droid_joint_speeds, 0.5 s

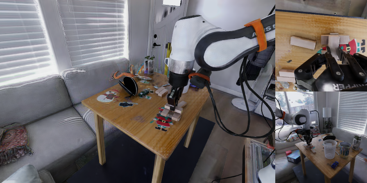R joints 5 -10 7 -131 0 120 12, 471 97 52, -1 -3 -100, -1 100 -3, 24. Camera 336 588 404, 48 -72 -50, -82 -57 2

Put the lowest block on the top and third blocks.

[0.00, 0.00, 0.00, 0.01, 0.00, 0.00, -0.01, 1.00]
